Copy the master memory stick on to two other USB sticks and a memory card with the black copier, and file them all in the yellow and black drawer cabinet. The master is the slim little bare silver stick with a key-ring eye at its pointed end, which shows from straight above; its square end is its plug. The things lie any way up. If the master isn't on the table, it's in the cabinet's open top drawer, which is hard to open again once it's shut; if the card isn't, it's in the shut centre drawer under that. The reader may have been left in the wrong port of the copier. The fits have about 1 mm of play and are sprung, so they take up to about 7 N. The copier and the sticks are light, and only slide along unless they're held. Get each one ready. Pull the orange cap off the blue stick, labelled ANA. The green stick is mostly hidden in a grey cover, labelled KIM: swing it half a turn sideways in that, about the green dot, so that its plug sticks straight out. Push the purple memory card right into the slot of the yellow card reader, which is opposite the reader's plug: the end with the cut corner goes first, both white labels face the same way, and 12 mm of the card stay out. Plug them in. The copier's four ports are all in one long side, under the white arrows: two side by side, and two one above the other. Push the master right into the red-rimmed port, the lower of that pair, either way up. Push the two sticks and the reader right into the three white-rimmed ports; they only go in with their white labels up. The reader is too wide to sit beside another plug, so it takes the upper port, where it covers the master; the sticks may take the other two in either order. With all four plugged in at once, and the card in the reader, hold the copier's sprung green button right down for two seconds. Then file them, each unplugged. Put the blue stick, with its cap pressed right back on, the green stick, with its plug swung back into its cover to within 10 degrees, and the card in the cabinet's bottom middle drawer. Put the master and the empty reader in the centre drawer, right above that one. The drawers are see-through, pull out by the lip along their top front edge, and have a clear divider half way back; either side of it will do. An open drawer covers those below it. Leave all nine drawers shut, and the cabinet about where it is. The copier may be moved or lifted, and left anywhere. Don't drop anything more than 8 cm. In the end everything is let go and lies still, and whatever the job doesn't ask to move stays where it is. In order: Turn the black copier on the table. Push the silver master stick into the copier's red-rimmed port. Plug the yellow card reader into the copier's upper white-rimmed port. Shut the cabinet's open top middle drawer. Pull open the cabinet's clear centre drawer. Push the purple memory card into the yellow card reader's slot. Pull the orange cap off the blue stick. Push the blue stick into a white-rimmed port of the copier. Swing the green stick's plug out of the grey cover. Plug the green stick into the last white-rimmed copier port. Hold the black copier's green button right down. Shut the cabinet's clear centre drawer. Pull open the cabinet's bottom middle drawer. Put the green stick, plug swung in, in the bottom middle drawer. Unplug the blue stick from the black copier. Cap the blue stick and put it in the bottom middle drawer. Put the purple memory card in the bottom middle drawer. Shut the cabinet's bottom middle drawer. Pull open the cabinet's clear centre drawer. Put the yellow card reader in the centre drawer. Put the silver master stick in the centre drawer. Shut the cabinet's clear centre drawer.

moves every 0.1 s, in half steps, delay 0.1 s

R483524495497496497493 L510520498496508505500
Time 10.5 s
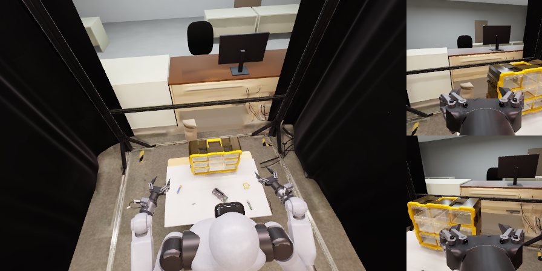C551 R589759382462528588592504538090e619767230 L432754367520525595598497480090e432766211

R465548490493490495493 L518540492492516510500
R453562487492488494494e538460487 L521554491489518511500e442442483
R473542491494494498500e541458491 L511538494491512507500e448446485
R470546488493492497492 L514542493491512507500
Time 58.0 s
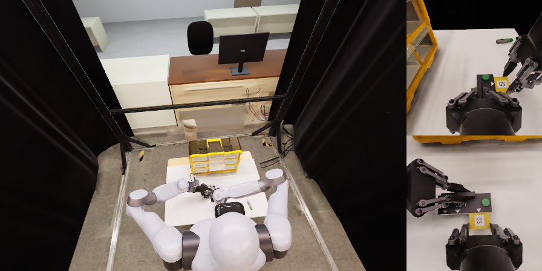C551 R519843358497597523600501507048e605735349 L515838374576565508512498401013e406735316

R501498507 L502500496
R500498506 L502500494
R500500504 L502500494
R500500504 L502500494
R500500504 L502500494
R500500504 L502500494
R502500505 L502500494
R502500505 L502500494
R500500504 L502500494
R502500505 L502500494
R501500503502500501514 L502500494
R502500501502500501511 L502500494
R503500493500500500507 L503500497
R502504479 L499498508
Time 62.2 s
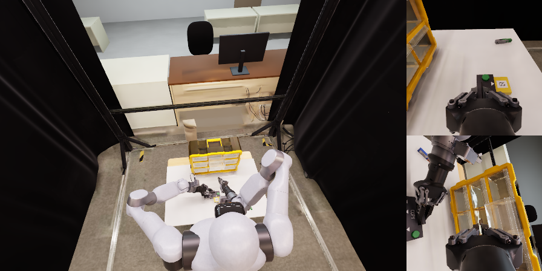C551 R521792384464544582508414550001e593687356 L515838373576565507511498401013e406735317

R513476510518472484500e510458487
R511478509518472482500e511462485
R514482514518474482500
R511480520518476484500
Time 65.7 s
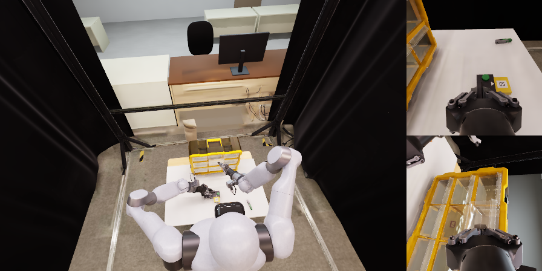C551 R521784413447536577481407531000e595673350 L515838373576565507511498401013e406735317

R494494534e513508501
R498494532
R496494526
R496494520
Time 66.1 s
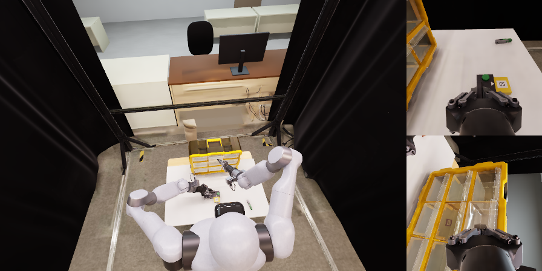C551 R520784418447536577481407531000e596674351 L515838373576565507511498401013e406735317

R495496517
R495496517
R495496517
R495496517e509506499
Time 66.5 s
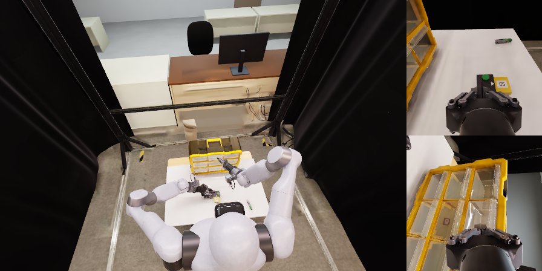C551 R520784421447536577481407530000e596674351 L515838373576565507511498401013e406735316

R495496513e509506499
R499494508
R500494506
R498494506
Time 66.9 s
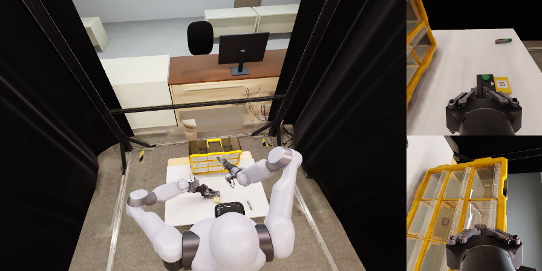C551 R520784422446536577481407530000e597675351 L515838373576565507511498401013e406735316

R498496506
R498494506
R498494504
R498496504
R498496504
R499496502
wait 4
R504500469
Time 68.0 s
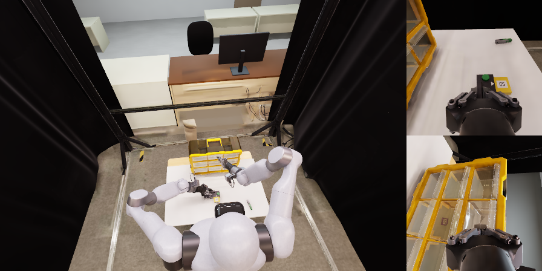C551 R520784423446535577481406530000e597675351 L515838373576565507511498401013e406735316

R506502440
R505510446
R505528450496498498514
R508538449498498499513
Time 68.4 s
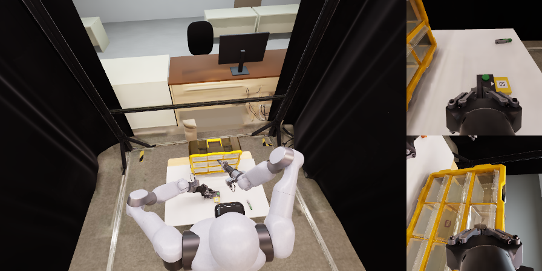C551 R520783415446534577481406529001e598675351 L515838373576565507511498401013e406735316

R507566457496500498525e515558517
R503570477496500498517e510566517
R501562492497500501510
R502548494
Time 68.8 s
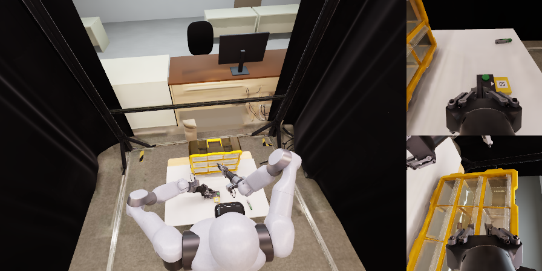C551 R521794409446534577481406529027e600684353 L515838373576565507511498401013e406735316

R502538494
R498524504
R496514514
R496510514
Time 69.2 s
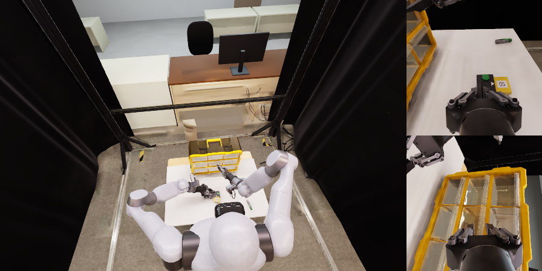C551 R521798411446534577481406529027e599689355 L515838373576565507511498401013e406735316

R497510512
R498512510
R498512510
R499512508
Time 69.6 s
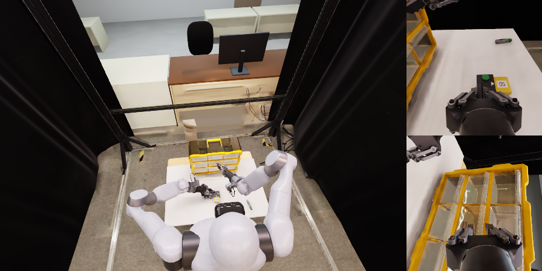C551 R521799414446534577481406529027e598689355 L515838373576565507511498401013e406735316

R498510504
R498508499
R500508496
R500508496
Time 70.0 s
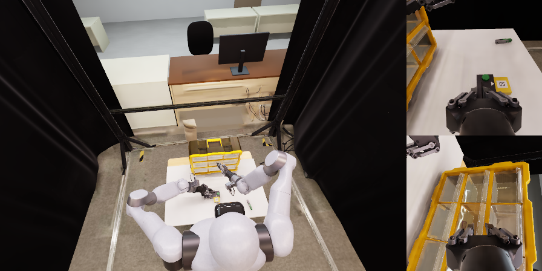C551 R520799415446534577481406528027e598690355 L515838373576565507511498401013e406735316

R500508496
R500506496
R499504497
hold
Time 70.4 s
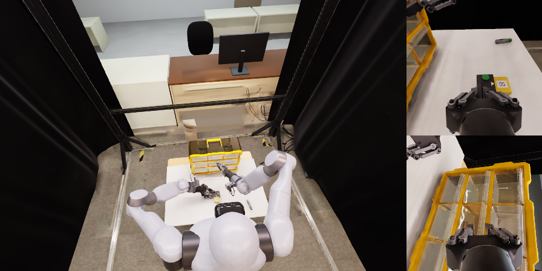C551 R520800415446535577481406529027e597690355 L515838373576565507511498401013e406735316

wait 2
R501502509
R500502515
R500498515
R499498513
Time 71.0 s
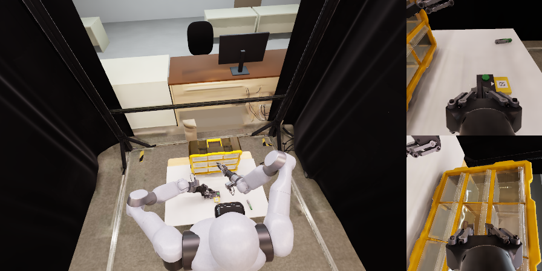C551 R520801416446535576481406530027e597690356 L515838373576565507511498401013e406735316

R498498514
R498498516
R498498516
R498498516
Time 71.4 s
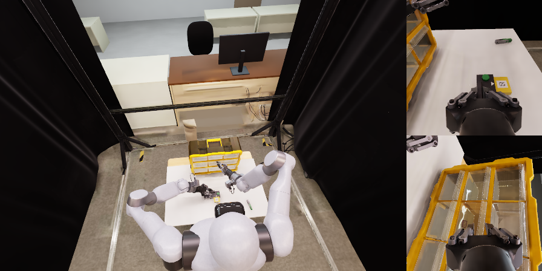C551 R520801419446535576481406529027e597690356 L515838373576565507511498401013e406735316

R498498510
R498498504500500500490
R499498502500500500489
R499498502500500500492
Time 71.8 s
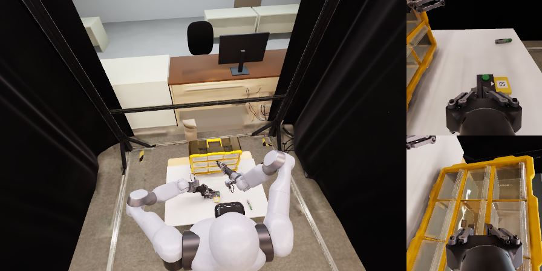C551 R520801420446535576481406530019e596690356 L515838373576565507511498401013e406735316

hold
hold
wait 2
R500500500500500500492
R500500500500500500492
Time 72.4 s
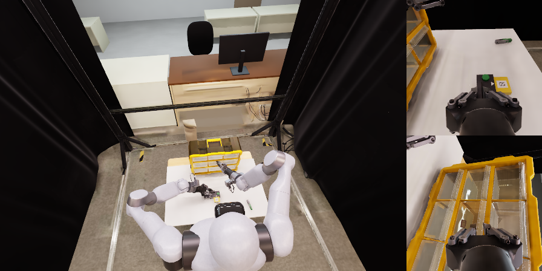C551 R520800420446535576481406529016e596690356 L515838373576565507511498401013e406735316

R500500500500500500493
R500500500500500500494
R500500500500500500494
hold
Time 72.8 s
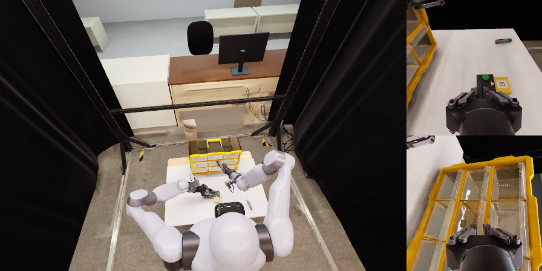C551 R520800420446535576481406529016e596690356 L515838373576565507511498401013e406735316

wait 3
R502500490
R502500479
R503500460
R506500448
R506502440
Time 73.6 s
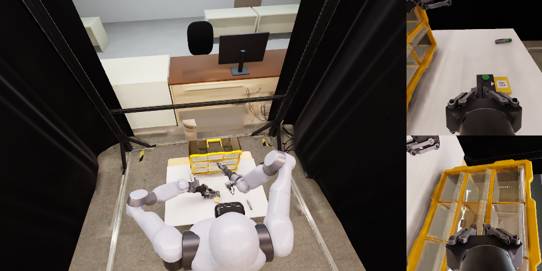C551 R520800416446535576481406529016e597690355 L515838373576565507511498401013e406735316

R506502438
R507500440e525512493
R506500448e522512494
R504500458
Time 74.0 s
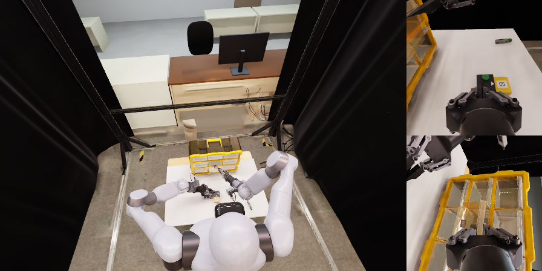C551 R522800405446535576481406529016e600691355 L515838373576565507511498401013e406735316

R504500476
R502500479
R502500479
R503500477
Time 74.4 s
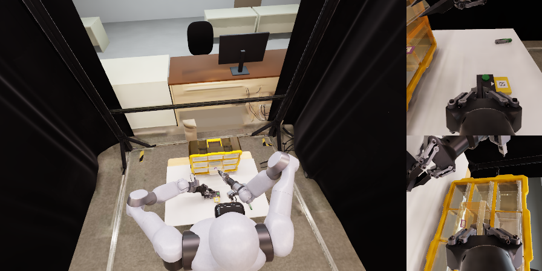C551 R522800399446535576481406529016e601692355 L515838373576565507511498401013e406735316

R504500480e485498505
R503500482e480496507
R502500484
R503500482
